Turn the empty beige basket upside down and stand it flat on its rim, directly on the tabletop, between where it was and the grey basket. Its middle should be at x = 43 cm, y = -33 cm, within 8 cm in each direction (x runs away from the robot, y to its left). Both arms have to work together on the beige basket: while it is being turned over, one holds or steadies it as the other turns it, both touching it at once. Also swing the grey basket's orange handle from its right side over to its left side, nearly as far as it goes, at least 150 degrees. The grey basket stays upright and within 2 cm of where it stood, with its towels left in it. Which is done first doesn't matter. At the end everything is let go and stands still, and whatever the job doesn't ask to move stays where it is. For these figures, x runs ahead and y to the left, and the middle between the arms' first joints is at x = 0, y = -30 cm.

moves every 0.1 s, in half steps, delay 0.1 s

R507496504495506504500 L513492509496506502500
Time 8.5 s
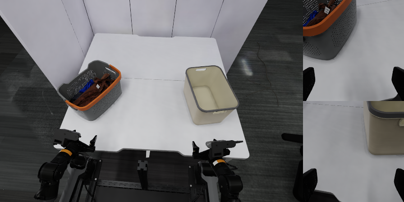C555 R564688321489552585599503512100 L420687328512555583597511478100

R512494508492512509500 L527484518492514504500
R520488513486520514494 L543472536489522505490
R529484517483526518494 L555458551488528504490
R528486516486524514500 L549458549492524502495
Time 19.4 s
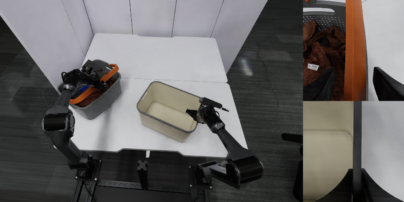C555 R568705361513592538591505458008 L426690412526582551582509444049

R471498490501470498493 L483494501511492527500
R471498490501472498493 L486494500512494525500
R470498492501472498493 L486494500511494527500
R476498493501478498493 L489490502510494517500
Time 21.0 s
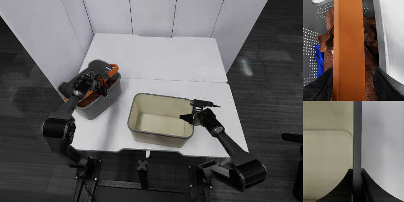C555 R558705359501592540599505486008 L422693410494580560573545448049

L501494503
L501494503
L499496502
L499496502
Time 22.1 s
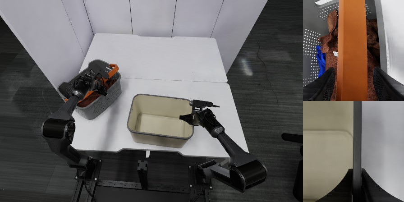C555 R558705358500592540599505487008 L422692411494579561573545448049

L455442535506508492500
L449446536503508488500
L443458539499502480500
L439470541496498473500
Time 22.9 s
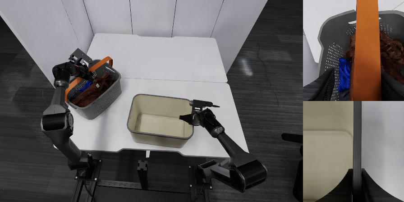C555 R558705358500592540599505487008 L406674423508573568581535452050

L436510546493466467500
L436522546491464467500
L436530546490464469500
L436542546486468471500
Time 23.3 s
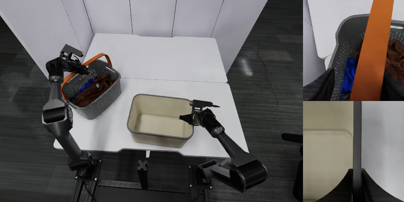C555 R558705358500592540599505487008 L396673430506573568591524467050

L434548545482474473500
L455542528483484482500
L460548524482492483500
L458554527483496482500
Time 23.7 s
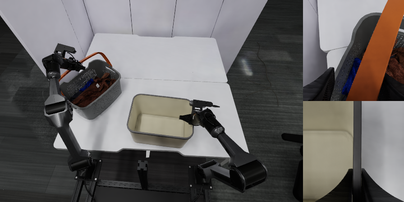C555 R558705358500592540599505487008 L386678438506577564597511478050

L454564529488498478500
L457570529492498476500
L473554515496500481500
L481552511497500483500
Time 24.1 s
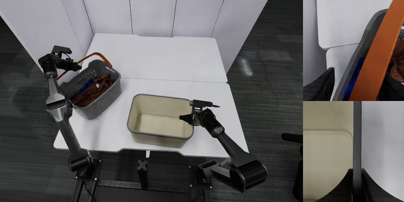C555 R558705358500592540599505487008 L379686443512578562598502480050

L486550510497502486500
L487550513497502486500
L487550513497502486500
L491544511498500489500
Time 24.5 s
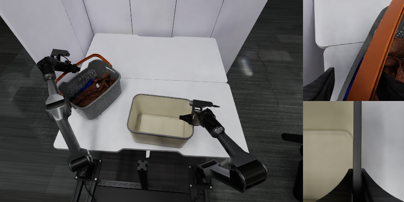C555 R558705358500592540599505487008 L375692445516577562598496480050

L494538506497502491500
L497532505497502491500
L498528503498500492500
L500530500496502492500
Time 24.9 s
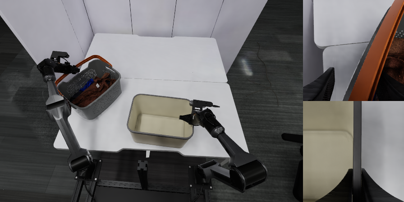C555 R558705358500592540599505487008 L374696446519576562598492480050

L500530500494502494500
L499532502494502494500
L501528498494502494500
L501524496494500494500
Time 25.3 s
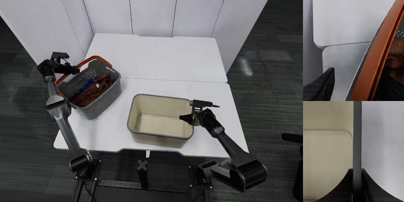C555 R558705358500592540599505487008 L373698447520576562598491480050

L503520495494500494500
L503520495494502494500
L503518495494502494500
L503518495494502494500
L502514497496500495500
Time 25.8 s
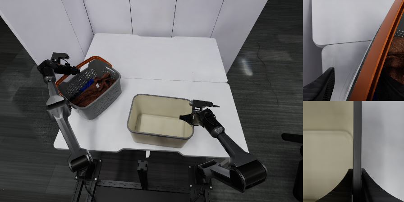C555 R558705358500592540599505487008 L373699446521577560597490479050

L501508498
L503504499
L501504498
L501504498
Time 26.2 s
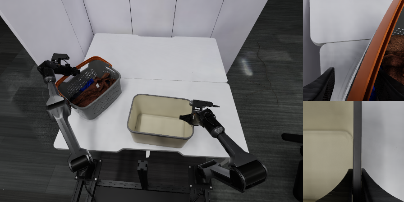C555 R558705358500592540599505487008 L373700446522577560597489479050

hold
hold
hold
hold
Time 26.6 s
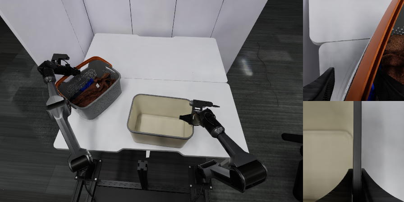C555 R558705358500592540599505487008 L374700446522577560597488480050

R500500500500500500521 L503476499504500501500
R500500500500500500521 L507452497508500498500
R499488497502502501528 L512424493513500499500
R497478491499506504515 L517402490516498498500
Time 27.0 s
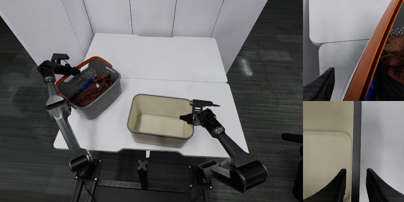C555 R558704359501591541599504489030 L374698446522576561597488479050

R496468485497508505506 L519392486517498497500
R497478486497508505500 L515422488511498498500
R497464486495520511507 L537422484507494490500
R496444485496532517507 L559408480506488484500
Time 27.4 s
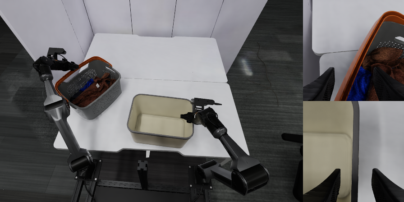C555 R558698358502591542599504488042 L376685444522571566597488480050

R495450482496536521500 L578416477501486477494
R495468479496536521500 L594430481499486473494
R493486478494532520500 L588450487496486473500
R496494478493532522500 L585466487493486471500
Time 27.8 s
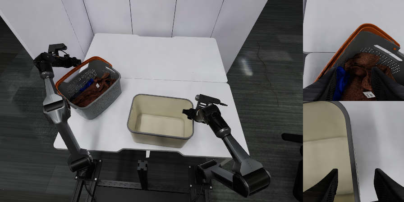C555 R559690356502590543596511473047 L387675440526570567596476488044

R497498479494532523500 L585472485493484471500
R498502482494528520500 L574476487492486476500
R502502482494530520500 L578478485492486476492
R503502481494532523500 L580480481489486473492
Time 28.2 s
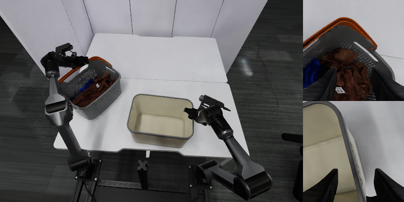C555 R560688354500591542590518460047 L401673437531571564592461498042

R502504482494530520500 L570484482491488477500
R502504482493530522500 L571486477490486476500
R504506483493532522500 L574490472488484475500
R503506485494528520500 L567488475490486479500
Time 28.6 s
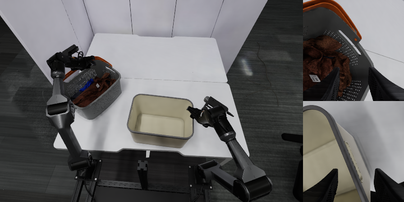C555 R561687352498591542581525448047 L412673433536572559586449509037

R503506485494530520500 L569490472488486478492
R504508483493530522500 L571490466487486477492
R503510485493528522500 L564492469487486479500
R501512484493528522495 L563490463487486479500
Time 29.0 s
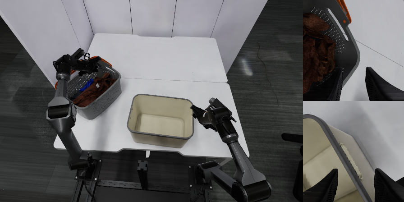C555 R563686350497591542571532437047 L424675427541573555578441522029

R501512484492530523495 L565492457487484479500
R501514484491528521500 L559492458489486481500
R501514484491528521500 L560490454487484479492
R501514484490530522500 L559490448485484480492
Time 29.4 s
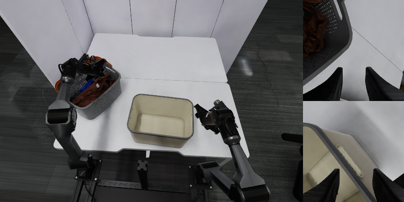C555 R565686349495590542559537428043 L434676420544574551568436534027

R501514484492528523500 L553488449486484481500
R500514486492528523495 L551488445486484481500
R498514484492530523495 L550490440485482480500
R497514486492528523500 L544492445485484483500
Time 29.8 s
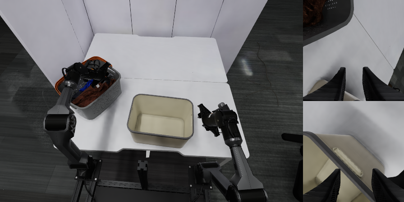C555 R567686348492590542545541421039 L443676410548575547558434548022

R497514486492528523500 L542494441485482483492
R499514487493528524500 L542496437483482482492
R496514488492526523500 L537496441485484483500
R495514489492526526494 L534500439484484484500
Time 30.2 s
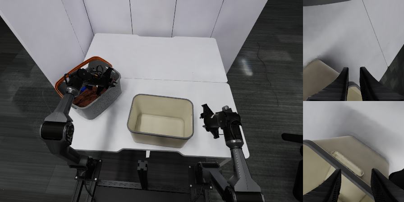C555 R568686346490590543530544415038 L450678399550575542546435561014

R495514489492528526494 L535502434482482483500
R494514491492526526500 L531502439484482484500
R493514493492526526500 L530508438484482484494
R493514493494526527500 L527512434483482486494
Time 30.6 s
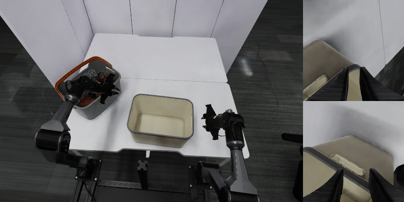C555 R569686346487589544515545412033 L455680387553576538534440572012

R492514494494524527500 L525512437483484486500
R489516495494524527492 L522518435482484488500
R488516497493524529492 L518524433481484489500
R489516498493524529500 L518530433481484489500
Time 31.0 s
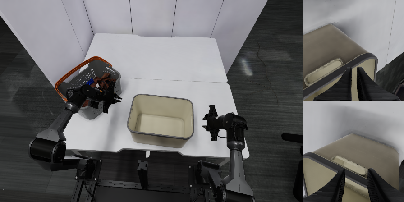C555 R570687345483588545500545411027 L459684375554577534523448582007

R490536501490516529488 L513538437481484492494
R490560501486508529488 L511544440482486495494
R491576503484500528494 L510548442483488496500
R491556506488500521500 L507530464489492498500
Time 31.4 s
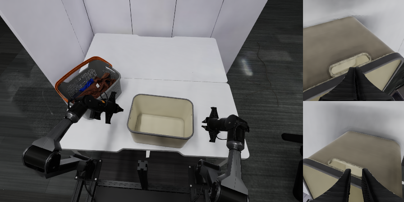C555 R570692344476587543489541410014 L461692363555579528514459590000

R489560505489498519493 L507538478491496499500
R488568504488496521493 L508552484492500502500
R486582503487494523500 L512568482489502502500
R482584502488496525495 L517578490488502504500
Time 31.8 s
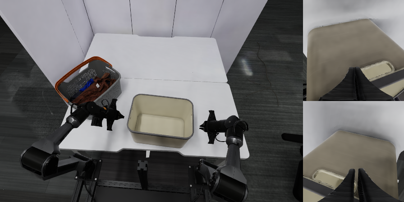C555 R569702345468588536490535407005 L461700357554581523511466593000

R477582502489500527495 L521582502489502502500
R473580501488502528500 L522584507489502502500
R480556501493504522500 L518556509493502500500
R481556504492504516500 L517556507494502501500
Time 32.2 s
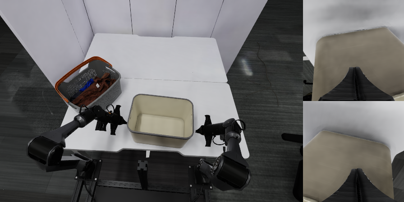C555 R567716345457586529491528404000 L464714356553583516511474596000

R477562506490506515500 L518564505493502500500
R474568507488508514500 L517572504492502502500
R476556503492508512500 L514558504494502501500
R480550501492508509500 L514548504496502502500
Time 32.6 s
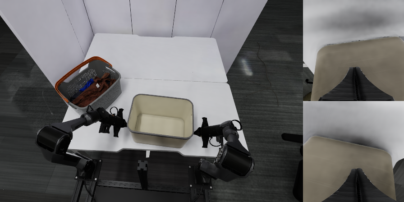C555 R565725346454585527489525404000 L466725356553584512511480597000

R481546497489506505500 L512542503
R482544495488506504500 L511538502
R483538496489508505500 L511532502499504502500
R484534494489508505500 L509526501
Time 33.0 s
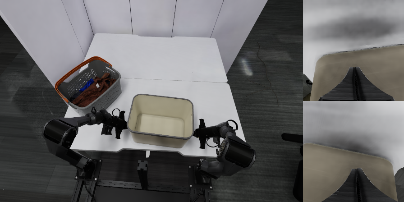C555 R563731346454585524490522403000 L467731357552585510511482598000

R486530493492508504500 L509522501
R486526493492506504500 L509520501499502502500
R487526491489506505500 L507520500
R485526490489506505500 L507520500
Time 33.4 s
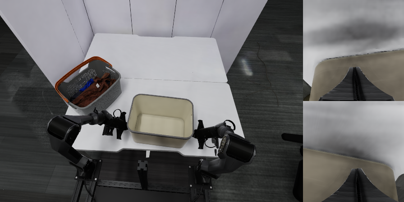C555 R563735347455586523490521403000 L468735357552585509511483598000

R487522491491508506500 L506518502
R487516491492508504500 L504512501
R489512491492508504500 L504506501
R489510491491508506500 L503504499
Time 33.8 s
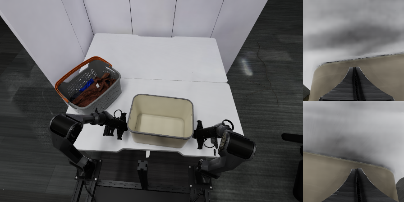C555 R562737347456587522491520403000 L468737357552585509511483598000

R491510489493508507500 L503504499
R491510489493508507500 L503504499
R491506492494508506500 L503504499
R496504495496504502500
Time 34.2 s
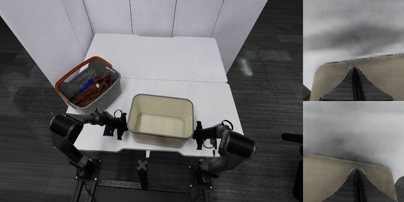C555 R561738346454586521489518402000 L468737357551585509512483598000

hold
hold
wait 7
R494500501 L506498502
R486500503 L512498501
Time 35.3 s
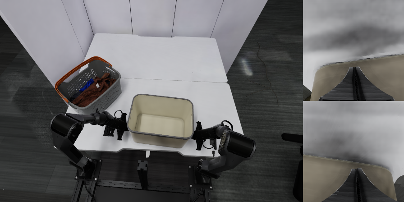C555 R561738345454586521487517402000 L469737356551585509512483598000

R476498503 L520498499
R472498503 L526496498498500499500
R481496504 L517498499
R483494501501500503500 L515496496
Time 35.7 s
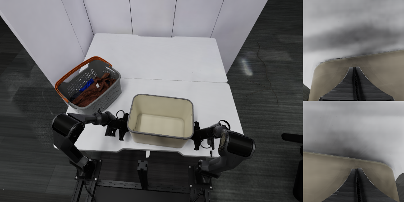C555 R557738345454587520488516402000 L472737356551585508514482597000

R481492499499500504500 L514496493497500498500
R481492497501498506500 L517496492
R481490497501498506500 L516494491
R477488492499494509500 L519494486495504497500
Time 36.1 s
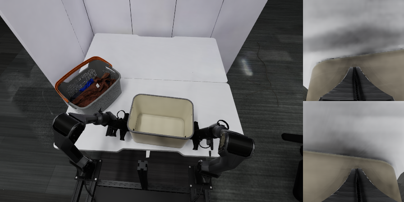C555 R556739345455587520486515402000 L472737356551586509512482598000

R472486488498492511500 L521492483494506494500
R467484485496490514500 L524490478493508493500
R463484483494490516500 L528490476493510493500
R463484483496490514500 L527490477493510493500
R463484483496490514500 L526490476493508493500
R463484483496490514500 L526490476491508492500
R463484483496490514500 L526490476493510493500
R463484483496488514500 L526490476493510493500
R463484483496488514500 L527490477491508492500
R463484483497488515500 L526490476493508493500
R463484483497488515500 L526490476493508493500
R463456483504490512500 L528458480498508492500
R462426482513490513500 L527428485506506492500
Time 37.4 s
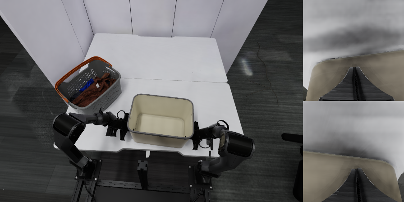C555 R556738346455587521486516402000 L472737356550586509512482598000

R460410480517490511500 L528406487513506492500
R460410478517488511500 L529396488516506491500
R460414480517488511500 L530400491516508491500
R460416488517484511500 L531404494514508490500
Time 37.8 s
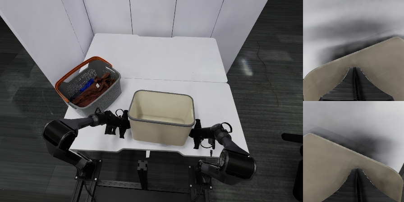C555 R556727346457584532485528405000 L472727358550584518509474596000

R462418506518484512500 L535410505512510489500
R462422520518484512500 L539414514511510491500
R459432533518482512500 L543424526511510491500
R454440539518480512500 L544434535511510491500
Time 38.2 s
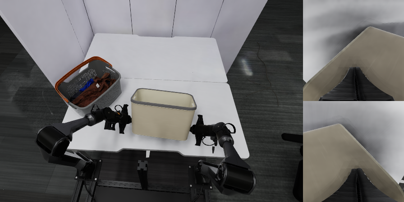C555 R557717350459581542486540409000 L473716363552582525510466593000

R448450542520478513500 L545446540511512491500
R443460546520476516500 L548458540511514491500
R438468545520474516500 L551468535510516492500
R434474545522472517500 L555478530508516491500
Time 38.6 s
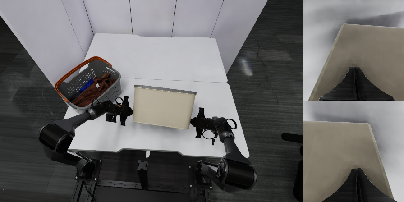C555 R559711361460575553487552416000 L475710374553579532510457590000

R427480540520468516500 L557486526507516490500
R423482535519466518500 L559492520506518492500
R417482526519464518500 L558496507503518492500
R411482518519464518500 L555498496500520493500
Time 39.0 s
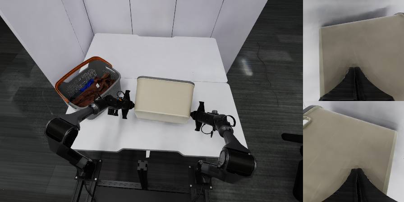C555 R560710373461568562487563423000 L476709385554575538509450586000

R407476498519464515500 L551494474500520493500
R406468483519464515500 L551488457501522491500
R404460464518464517500 L547476445503520492500
R401450453518462517500 L542466434506520492500
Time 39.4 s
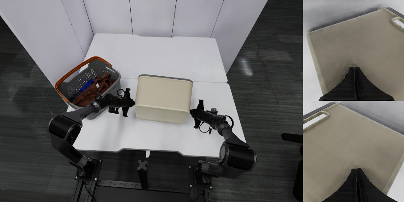C555 R560710377462562568488570429000 L476710388554573541510446583000

R400438445517462514500 L537450426506518492500
R404430443515462513500 L537436426508518491500
R411424438508466513500 L534420431507516490500
R418426433498468511500 L531414432503514492500
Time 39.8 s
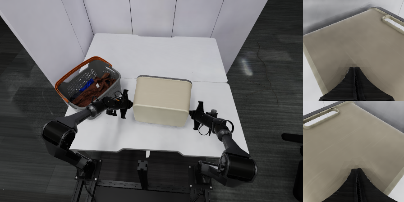C555 R558704373462558572489574434000 L474704384555570546508441580000

R424428437483472510500 L530414434490514493500
R432426447474476509500 L531414436477514494500
R436432459469478510500 L533420447467516495500
R436440467465478513500 L533428455465514495500
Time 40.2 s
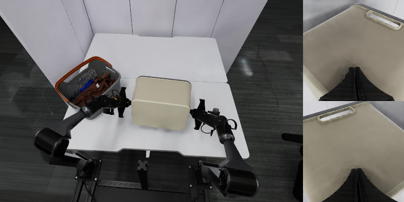C555 R556695369463564568488569428000 L472694380554573540509447584000

R436450474464480514500 L534442460463514494500
R436458481464480514500 L538456465463514494500
R438474502464482514500 L543474486463514494500
R439488519463484516500 L548486503464512493500
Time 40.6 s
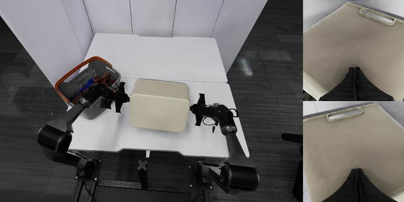C555 R555690370461573556487556418000 L471689380553581527511462592000

R439500541470484516500 L555498525470512492500
R438512550476482515500 L559508535473512489500
R436516531480482515500 L558512517478512490500
R432524529481480514500 L561520517481512489500
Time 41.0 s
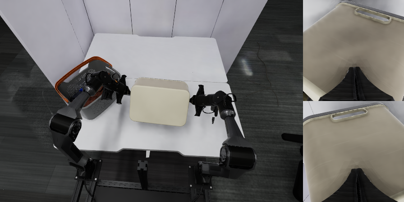C555 R556689381461577550485549414000 L471688391553583520511470595000

R428532536481480514500 L565526522482514491500
R427530523484478513500 L564526509484516492500
R424532526484478513500 L568528510484516492500
R420534533484476513500 L570530513484518492500
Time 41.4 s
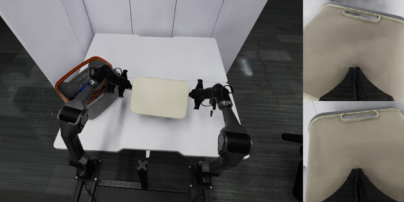C555 R557691392461578550484547413000 L472690402553582520509471595000

R418530525484476513500 L572528505484518492500
R416536525484476513500 L576534505487520491500
R415538523484476513500 L578538502488520492500
R414534517487476513500 L580534491488520492500
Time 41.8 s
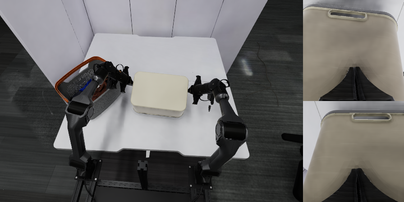C555 R557698404460579547484545412000 L473696415553582520509471595000

R414526510489476512500 L582528482491520492500
R414506510497476512500 L585508480496520488500
R418486515504478512500 L589486482503518485500
R417480512504480512500 L588482480503518485500
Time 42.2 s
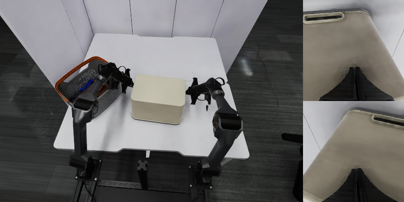C555 R557706407459582540487539409000 L472705419551585516511475596000

R416484506503482514500 L590486474501516484500
R417488502501482513500 L589490471501516484500
R416492499501482513500 L589496471501516484500
R416496499501484513500 L592500470500516486500
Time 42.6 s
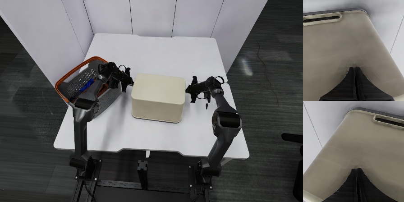C555 R557706410459581542488541409000 L472705421551584519513471595000

R417500498501484513500 L592504470498514484500
R418502496498482513500 L593506466496514485500
R416500492497482512500 L592504460494516487500
R417500488497482512500 L592504456493516486500
